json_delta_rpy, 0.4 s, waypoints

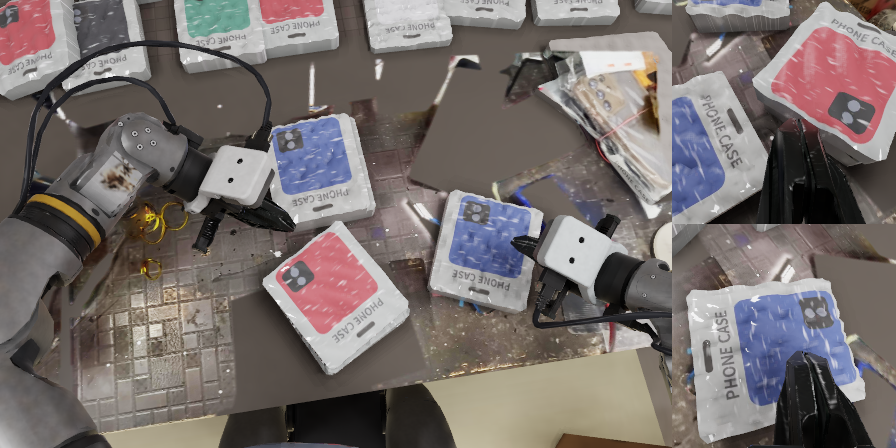R 267 -209 73, 50 55 -67, 85 -47 25, 0. L 285 50 96, -25 -76 -60, -95 31 1, 0. Camera 101 -3 674, 30 0 -95, -1 -100 0

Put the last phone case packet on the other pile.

{"right": {"position": {"x": -10.7, "y": -50.0, "z": -8.3}, "rotation": {"roll": -5.0, "pitch": 0.6, "yaw": -6.5}}, "left": {"position": {"x": 0.1, "y": 0.0, "z": 0.2}}}
